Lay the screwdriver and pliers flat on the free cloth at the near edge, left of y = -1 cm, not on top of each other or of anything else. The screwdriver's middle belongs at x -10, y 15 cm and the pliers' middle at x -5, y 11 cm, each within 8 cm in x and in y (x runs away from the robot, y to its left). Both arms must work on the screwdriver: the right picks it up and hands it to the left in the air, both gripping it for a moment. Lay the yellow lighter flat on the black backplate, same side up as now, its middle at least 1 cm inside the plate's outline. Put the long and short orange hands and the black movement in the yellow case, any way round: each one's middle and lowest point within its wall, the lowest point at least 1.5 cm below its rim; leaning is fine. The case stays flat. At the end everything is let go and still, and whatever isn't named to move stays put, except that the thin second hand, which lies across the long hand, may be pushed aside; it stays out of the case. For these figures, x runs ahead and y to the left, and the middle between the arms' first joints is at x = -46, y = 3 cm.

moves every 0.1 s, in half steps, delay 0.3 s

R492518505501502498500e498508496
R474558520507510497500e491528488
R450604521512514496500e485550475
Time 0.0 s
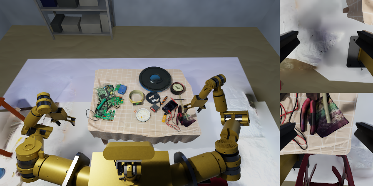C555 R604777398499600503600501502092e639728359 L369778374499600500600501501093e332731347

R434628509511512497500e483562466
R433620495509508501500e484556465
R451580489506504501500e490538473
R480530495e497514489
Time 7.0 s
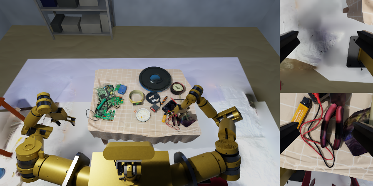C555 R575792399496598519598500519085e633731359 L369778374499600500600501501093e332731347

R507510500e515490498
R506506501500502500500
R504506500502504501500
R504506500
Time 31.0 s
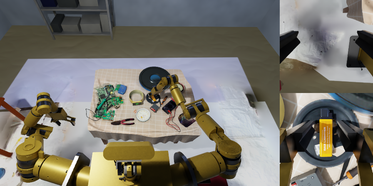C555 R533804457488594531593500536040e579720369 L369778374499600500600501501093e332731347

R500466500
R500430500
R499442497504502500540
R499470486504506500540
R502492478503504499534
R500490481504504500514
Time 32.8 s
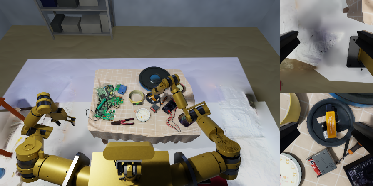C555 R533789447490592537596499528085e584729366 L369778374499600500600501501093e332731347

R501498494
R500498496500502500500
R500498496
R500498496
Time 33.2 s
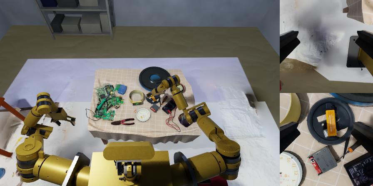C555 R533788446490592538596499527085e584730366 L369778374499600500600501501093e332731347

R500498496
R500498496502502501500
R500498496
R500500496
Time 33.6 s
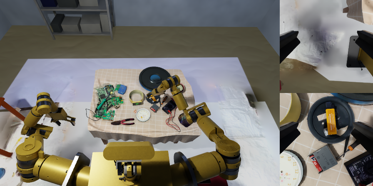C555 R533788445490592538596499526085e585730366 L369778374499600500600501501093e332731347

R502498497
R500498496500502500500
R500498496
R499498497
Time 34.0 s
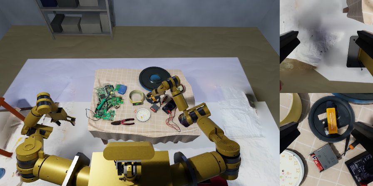C555 R533787444490592539597500526085e585731365 L369778374499600500600501501093e332731347

hold
hold
hold
hold
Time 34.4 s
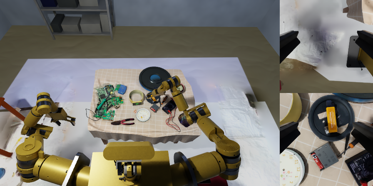C555 R533787443490592539597500525085e587732365 L369778374499600500600501501093e332731347

R500504496502494501500e511508497
R504518486502478501500e541522494
R510534468502458501500e576534490
R518542450504446500500e602542482
R523544435504444500500e608538476
R525540431503452499500e594528475
R523528451501470498500e562516482
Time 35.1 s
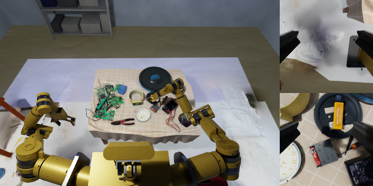C555 R533792437477591536586501551085e597737363 L369778374499600500600501501093e332731347

R514514480501488498500e526506492
R505504496
hold
hold
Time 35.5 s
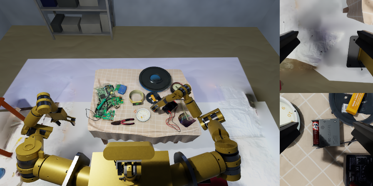C555 R536797427469590531571500571085e611741360 L369778374499600500600501501093e332731347

hold
R501512498498498499490
R501524498498494499490
R502530497499494502493
R502522497
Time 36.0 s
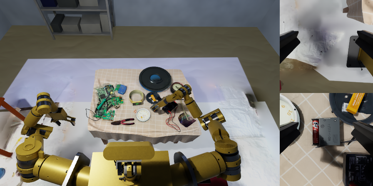C555 R536798427469590531570500571083e612742359 L369778374499600500600501501093e332731347

R504524498
R501526498
R501530498
R499520497
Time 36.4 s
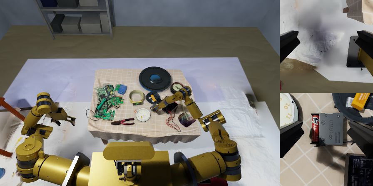C555 R535803426468590529568501573075e613744357 L369778374499600500600501501093e332731347

R499510497
R501504498
R500502500500498500460
R500502500500498500460
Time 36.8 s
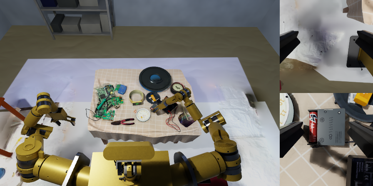C555 R536806426468590529568501573075e613745356 L369778374499600500600501501093e332731347

R500500500498500499460
R500500500498500499460
R500500500500500500460
R500500500500500500460
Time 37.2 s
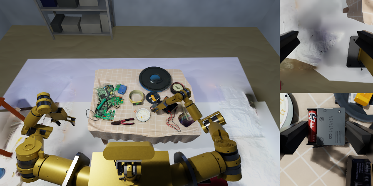C555 R536807426468590529568501574061e613745356 L369778374499600500600501501093e332731347

R500470500
R500440500
R484442516503506499490
R470456526503514499490
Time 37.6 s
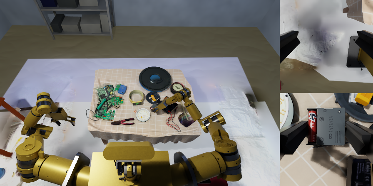C555 R536806425469591528567501574061e612744357 L369778374499600500600501501093e332731347

R458462524502514501490
R457462525501514503490
R473476514499508502490
R489490503
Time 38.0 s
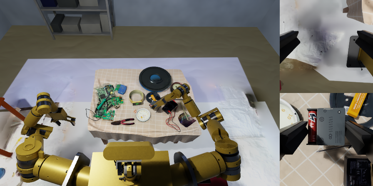C555 R532796429471590532573500568061e607740361 L369778374499600500600501501093e332731347

hold
hold
hold
R498496508502502501490e495498501
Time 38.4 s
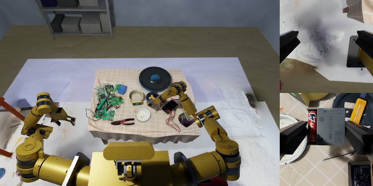C555 R528793431471590532575501566061e601737363 L369778374499600500600501501093e332731347

R490490529503506502490e482492506
R483482555502510504490e466484510
R473474575503514507490e450476514
R466470584504518509490e440468515
R460474581502518508490e431462514
R454478573501514505490e423454512
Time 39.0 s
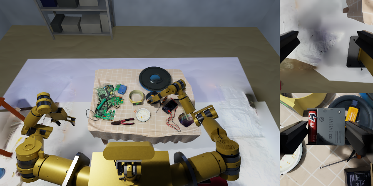C555 R526790442472589536580501559061e595734365 L369778374499600500600501501093e332731347

R444486558500510504490e418448509
R437494539499506502490e418442504
R428500515496502500490e420440501
R424504494495498497490e423438496
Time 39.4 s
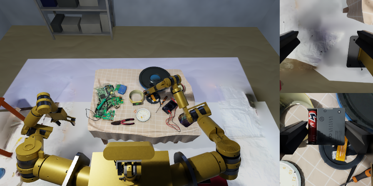C555 R519787458474587541587503550061e581726367 L369778374499600500600501501093e332731347

R420506478496492495490e432442492
R424508468496490495490e443450489
R433508464498490496490e453458488
R445504467498490496490e468472490
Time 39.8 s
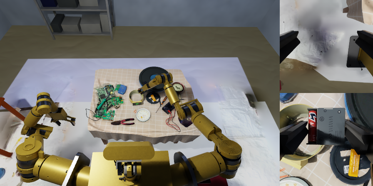C555 R506789460476589539587501550061e566714366 L369778374499600500600501501093e332731347

R470504480499494497490e481482493
R481498489e497498498
hold
hold
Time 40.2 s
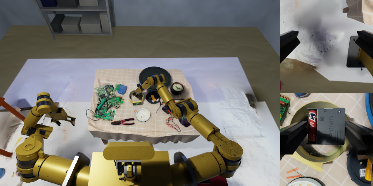C555 R495790454476590536583500555061e559707365 L369778374499600500600501501093e332731347

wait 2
R503512499
R503522499
R505530499
R505530499
